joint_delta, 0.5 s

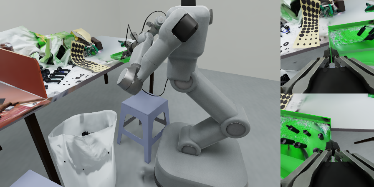R joints -136 19 96 128 109 -40 37, 409 -431 77, 58 -8 -81, -13 -99 0, 3. L joints 23 -80 40 -116 -82 37 -80, 455 -152 75, 73 -33 -61, -42 -91 -1, 3. Camera -79 984 472, 28 -83 -49, -95 -32 0

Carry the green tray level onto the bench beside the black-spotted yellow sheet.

R472369524359502511430497 L411471510615465457544497
